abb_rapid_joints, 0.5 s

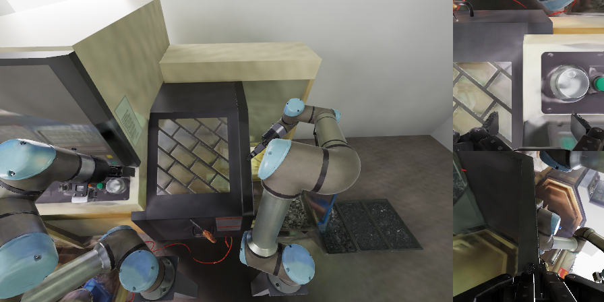R joints 68 -73 85 -38 -59 -103, 419 -152 637, -54 76 -35, -55 -1 83, 8. L joints 49 -148 113 -79 -72 -36, 258 340 762, 49 -2 -87, 2 100 -1, 87. Camera -108 -28 1266, 68 -2 -74, -4 -100 -1
T_ROB_R: MoveAbsJ [68.5,-72.5,85.1,-37.6,-58.9,-102.9], vmax, fine, tool0;
T_ROB_R: g_MoveTo 7.5;
T_ROB_L: MoveAbsJ [48.7,-148.1,112.9,-79.2,-72.4,-35.8], vmax, fine, tool0;
T_ROB_L: g_MoveTo 87.4;

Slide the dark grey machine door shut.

T_ROB_R: MoveAbsJ [65.9,-71.9,84.1,-36.7,-61.3,-104.2], vmax, fine, tool0;
T_ROB_R: g_MoveTo 0.3;
T_ROB_L: g_MoveTo 87.5;
